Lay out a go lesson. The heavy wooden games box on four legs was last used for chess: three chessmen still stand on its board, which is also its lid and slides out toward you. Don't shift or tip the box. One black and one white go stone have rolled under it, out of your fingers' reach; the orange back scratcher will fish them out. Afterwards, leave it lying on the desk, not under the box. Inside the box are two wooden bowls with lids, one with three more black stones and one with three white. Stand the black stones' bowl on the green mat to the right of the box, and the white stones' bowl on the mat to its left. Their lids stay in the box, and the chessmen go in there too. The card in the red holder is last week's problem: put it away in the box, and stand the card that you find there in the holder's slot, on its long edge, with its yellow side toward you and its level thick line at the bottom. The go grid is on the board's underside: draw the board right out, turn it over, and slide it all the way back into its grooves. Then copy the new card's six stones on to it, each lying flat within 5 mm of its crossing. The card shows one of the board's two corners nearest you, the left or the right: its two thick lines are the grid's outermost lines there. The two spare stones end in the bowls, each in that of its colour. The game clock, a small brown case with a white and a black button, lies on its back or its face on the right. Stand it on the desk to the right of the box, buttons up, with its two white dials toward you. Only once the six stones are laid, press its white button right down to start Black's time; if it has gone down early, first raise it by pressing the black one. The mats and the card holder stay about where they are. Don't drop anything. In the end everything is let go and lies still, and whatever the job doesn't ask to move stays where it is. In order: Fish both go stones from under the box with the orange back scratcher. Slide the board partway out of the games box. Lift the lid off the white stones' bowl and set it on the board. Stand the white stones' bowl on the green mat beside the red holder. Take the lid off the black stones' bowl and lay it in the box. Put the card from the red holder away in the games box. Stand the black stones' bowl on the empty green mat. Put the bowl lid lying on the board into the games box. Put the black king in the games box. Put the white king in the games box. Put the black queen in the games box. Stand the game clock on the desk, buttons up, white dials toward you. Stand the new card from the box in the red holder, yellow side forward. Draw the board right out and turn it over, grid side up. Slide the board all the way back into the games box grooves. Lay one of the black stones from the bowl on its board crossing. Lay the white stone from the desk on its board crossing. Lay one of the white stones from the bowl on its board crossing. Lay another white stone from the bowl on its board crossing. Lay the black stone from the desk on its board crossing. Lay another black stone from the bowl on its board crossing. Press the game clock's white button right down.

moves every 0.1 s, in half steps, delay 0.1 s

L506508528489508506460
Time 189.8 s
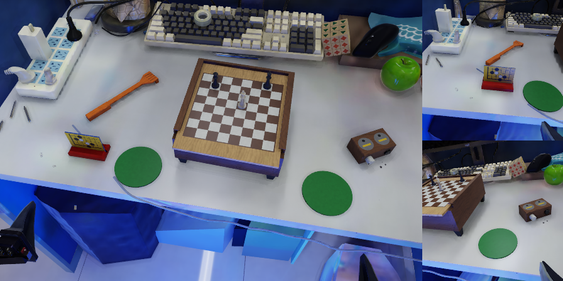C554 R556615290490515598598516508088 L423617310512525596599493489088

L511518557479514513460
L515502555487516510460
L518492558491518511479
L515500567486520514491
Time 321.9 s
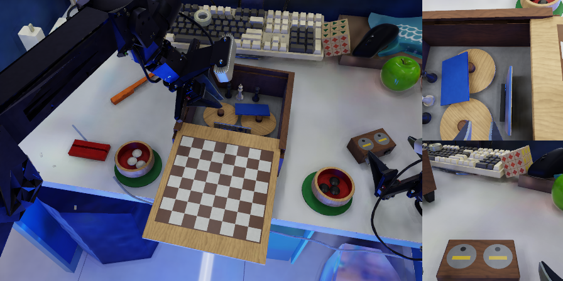C554 R581639349466517592594499535087 L501623361570571496484510402014

L489512479489510493500
L489510479489510493500
L494502483491508495500
L498504486494506497500
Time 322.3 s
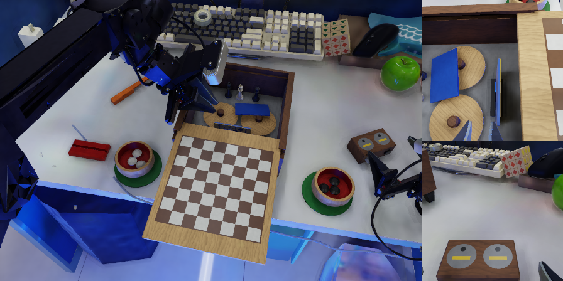C554 R581639349466517592594499535087 L499624359572569490481507402014

L502506488496506497500
L503508490494504497500
L503508490494504499500
L503508490494502499500
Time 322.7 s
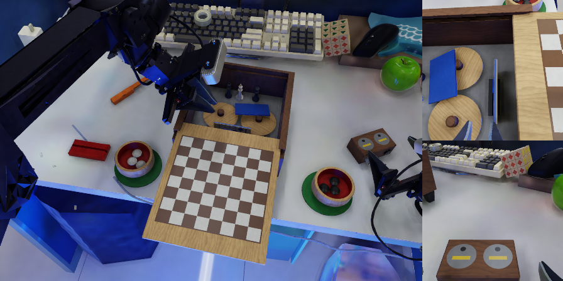C554 R581639349466517592594499535087 L499623358572569490479507402014

L503508492
L503504496
L504496499
L502496500
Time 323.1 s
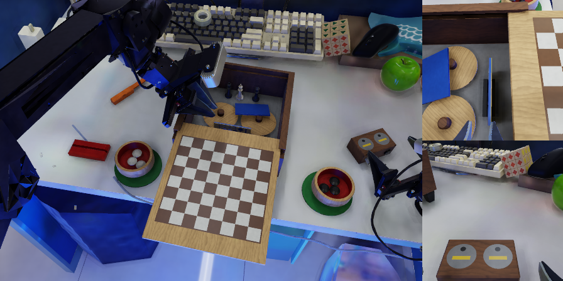C554 R581639349466517592594499535087 L499625357572568487479504402014

hold
R494504501 L504500498503498508500
R492508501498504500500 L505502495504496518500
R488526518 L505504493507494523500
R490540534 L501508494507492525500
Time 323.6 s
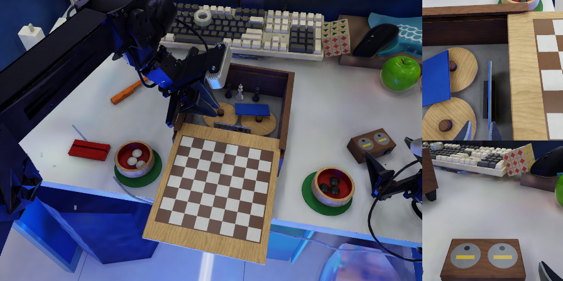C554 R579640349466517592594499535087 L500624357569572489478506403014

R494536529 L500530498501492522500
R499520520 L504540501498494514500
R502506514 L504540501495496509500
R503504510 L502540502495496509500
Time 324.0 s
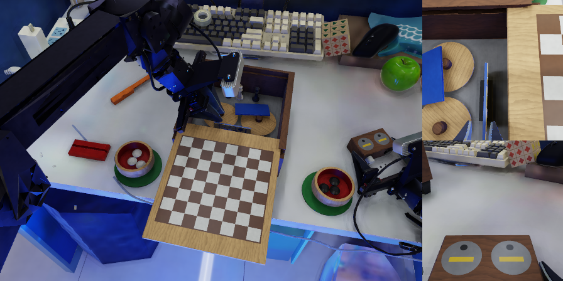C554 R577647354466518592594500535087 L502627355562578492480505402014

R503502506 L500530502497498506500
R502500504 L501520504
L499514504
R504498501 L497510504
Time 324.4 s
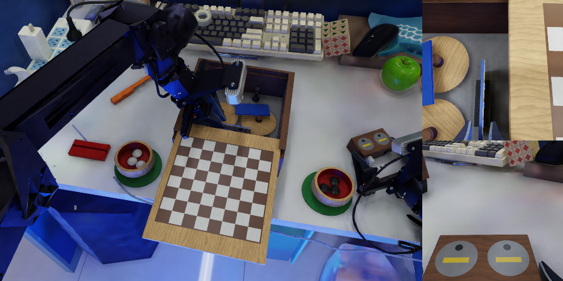C554 R577647354467518593594499534087 L503631355561579490480503402014

R504498501 L497510504
R504498501 L496510502
R502498502502500500460 L496510502
R502498502502500500460 L496510502
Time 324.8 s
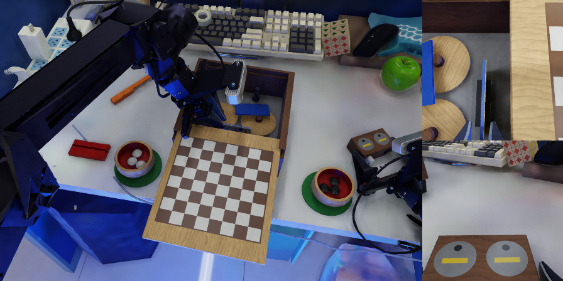C554 R577647355467518593594499534081 L503632356561579490480503402014

R500500500500500500460 L498506500
R498500500500500500460
R500500500500500500460
L500500500500500502486
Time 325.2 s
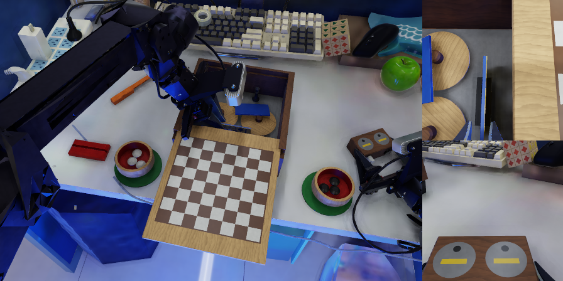C554 R577647355467517593594499534076 L503633356560579491481503402014

L498500500500500502486
hold
hold
hold
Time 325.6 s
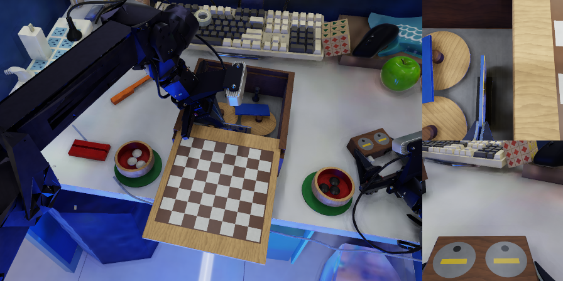C554 R577647355467517593594499534076 L502633356559580491481503402003

hold
R500488500
R500476500
R500450500 L500488498502500498498
R500426500 L500474498503500496498
R500440500 L500474500
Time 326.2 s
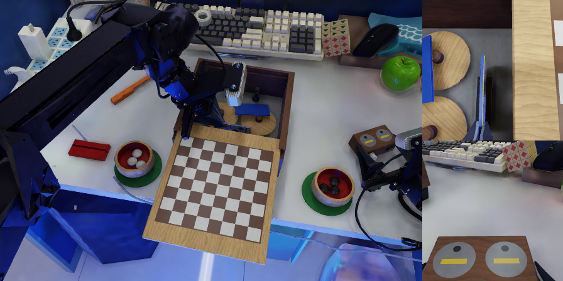C554 R577642355467518593594499534076 L502633356560580491481504402003

R498474500 L500450498507500493498
L500430498509498491498
L502422498511498489498
R500494500 L504444499507500489498
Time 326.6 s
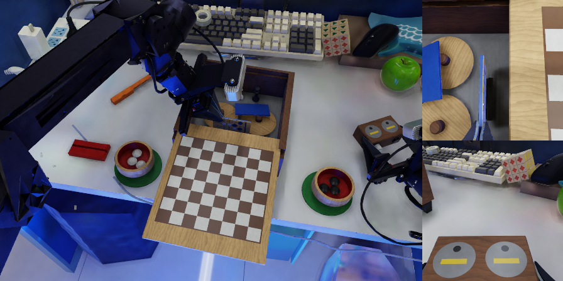C554 R577637355467518593594499534076 L502624356562579495482509402003

R500494500 L504466501505502491499
R500494500 L502468502505502491499
R500494500 L502464502507502491499
L504462501507500491499
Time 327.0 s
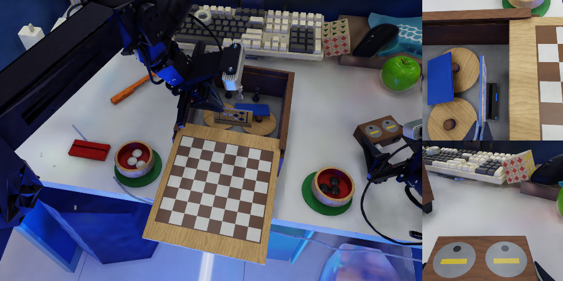C554 R577636355467518593594499534076 L502621356563578496482510402002

L506464501507500491499
L506468501507502493499
L506470501507502493499
L504468501507502493499
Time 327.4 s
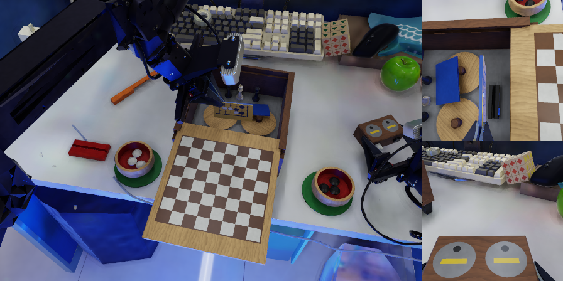C554 R577636355467518593594499534076 L502617356565576499482513402002

L504472501505502493499
L504478501505502493499
L504482499503502494499
L504486499503502494499
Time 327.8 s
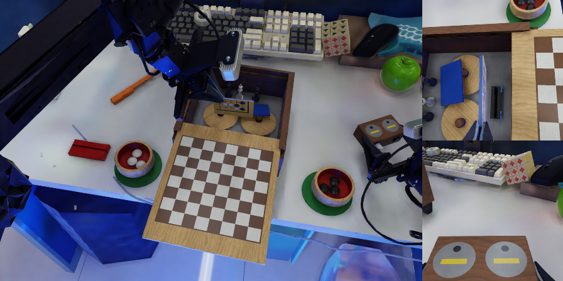C554 R577636355467517593594499534076 L502615356565576499482514403002

L506484501503502494499
L504484503503502496499
L502486502
L502500500
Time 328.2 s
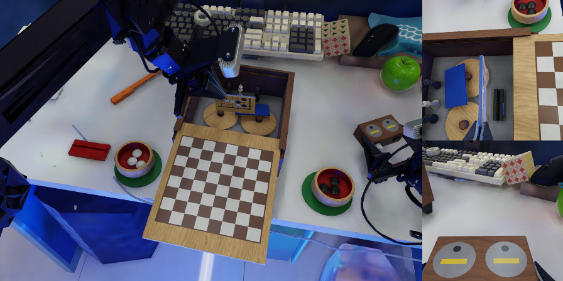C554 R577636355467517593594499534076 L502613356567574500482516403002

L500506498
L500504500
hold
hold
hold
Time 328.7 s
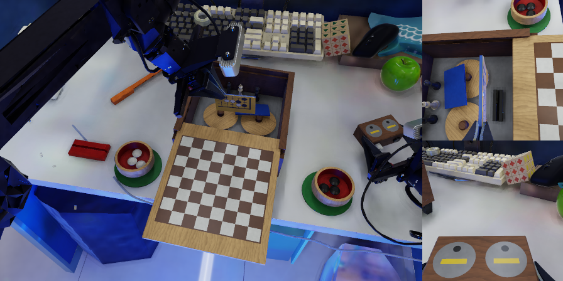C554 R577636355467517593594499534076 L502613356567574500482516403002

hold
hold
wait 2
R501502496490504501490 L470498500
R505504489480506501490 L439496500498500502498
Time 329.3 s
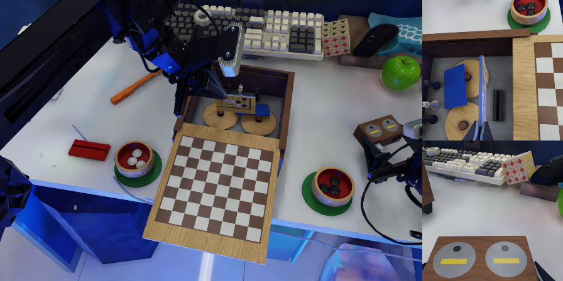C554 R577636354467518593594500533076 L502614355567575499482515403003

R508506487474510499490 L422486502498500502498
R505510489480506499490 L450482502
R505514489480506499490 L453486494
R506512487476508499490 L444490489498502502498
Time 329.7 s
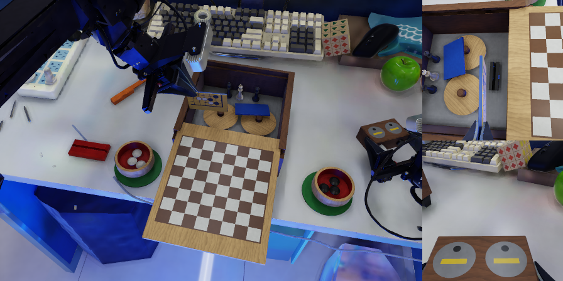C554 R578636352471531590595505529076 L490613356565576497482512402003

R508508485471510498490 L425484496498502502498
R505506491482506498490 L447486499
R505510489482506498490 L451494494498502502498
R506510487478508499490 L446496491
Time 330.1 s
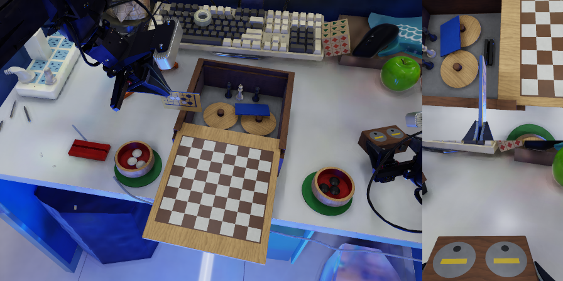C554 R578637350474542587597508525076 L479612357564577497483510402003

R508506485473510497490 L424498492496502502498
R505504491482506498490 L447498497
R505508489480506499490 L453508494
R506508487475508497490 L451516492498504502498
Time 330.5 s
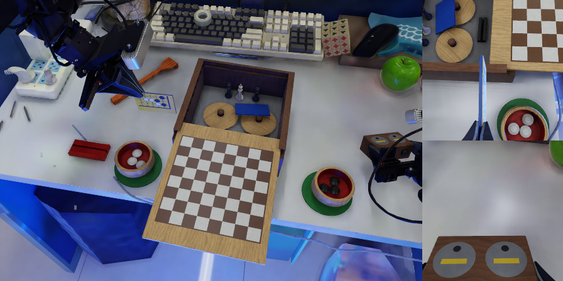C554 R579638348478553582598510519076 L468613356563577495483508402003

R508506485471510498490 L431522495496502502498
R505506489482506498490 L451512496
R504508485480506499490 L457520493
R504506485476508499490 L455530494498504502498
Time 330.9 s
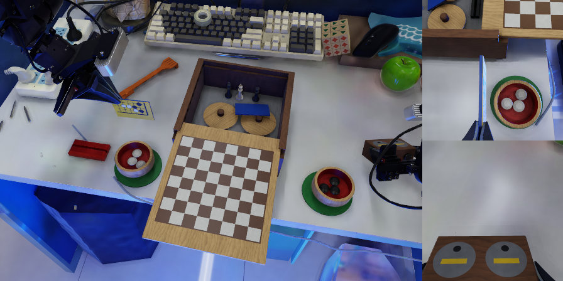C554 R580638345482564574598512514076 L457617356563578493483506402003

R506504483474508499490 L439538498499502504498
R504506487482506500490 L458524499
R504508485480508501490 L459532495497502504498
R506504485476508499490 L453540496497504504498
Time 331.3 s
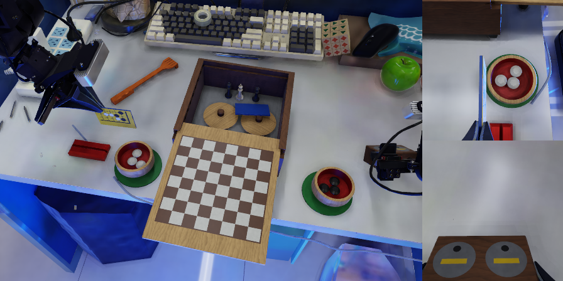C554 R580639343485575565599512508076 L448622356562578492482505402003

R508504481472510500490 L435552496495502505498
R504510483480508501490 L451536496497500504498
R504516481478508501490 L457532495497502504498
R504514481474508499490 L453538496497504504498
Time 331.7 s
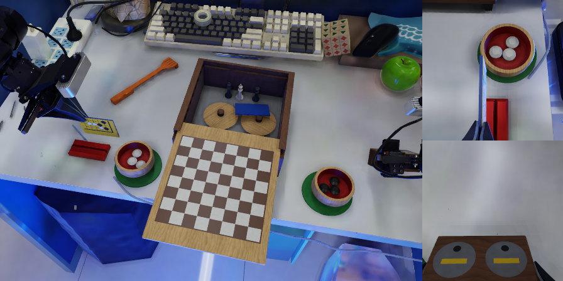C554 R581638341488582556599512502076 L439629356561579491482503402003

R505510479470510500490 L437550494495502507498
R504510483478508501490 L453534494495502507498
R505514477472510500490 L481514492
R507514473462512499490 L501504492
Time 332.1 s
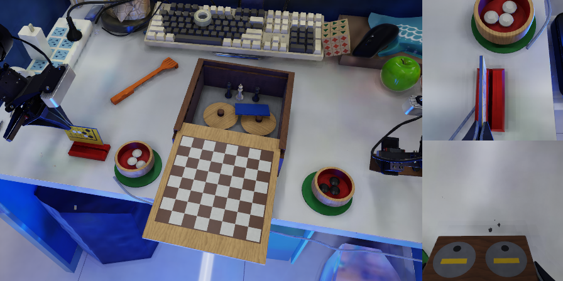C554 R582638339491589544599512496076 L430635356560580490482501402003

R508514467456514500490 L501502492
R505516461452514500490 L499502494
R505516457452516500490 L499502494
R506514455451516498490 L499502494
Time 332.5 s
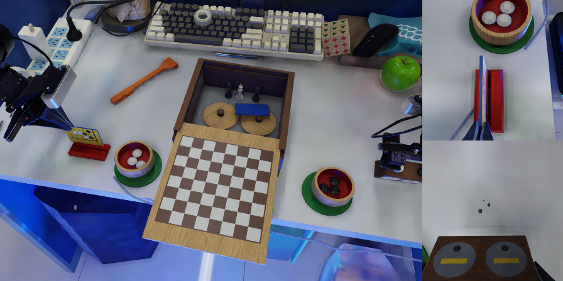C554 R583639335494598521599509486076 L430635356559580489481500402003

R506512455449516498490
R506512455449516498490
R504524455454514500490
R504534455458512499490
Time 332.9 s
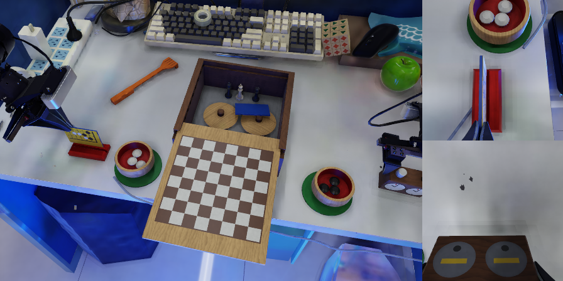C554 R584641330495600496597504476076 L430635355559580489481500402003

R504534467471508498490
R501528478484504498490
R500518488492502499490
R501516490494500499490
